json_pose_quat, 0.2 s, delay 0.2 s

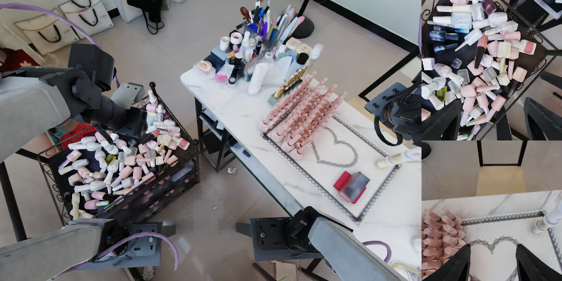R 257 -444 331, 42 -65 -63, -84 -54 0, 42. L 289 199 228, 28 -8 -96, -27 -96 0, 58. Camera 41 5 665, 41 -4 -91, -4 -100 3
{"right": {"position": [0.257, -0.444, 0.331], "rotation": [0.205, 0.790, -0.436, 0.379], "gripper": 0.042}, "left": {"position": [0.289, 0.199, 0.228], "rotation": [0.021, 0.980, -0.133, 0.144], "gripper": 0.058}}

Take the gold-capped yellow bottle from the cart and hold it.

{"right": {"position": [0.258, -0.423, 0.348], "rotation": [0.224, 0.773, -0.460, 0.376], "gripper": 0.041}, "left": {"position": [0.302, 0.178, 0.163], "rotation": [0.022, 0.976, -0.173, 0.127], "gripper": 0.052}}
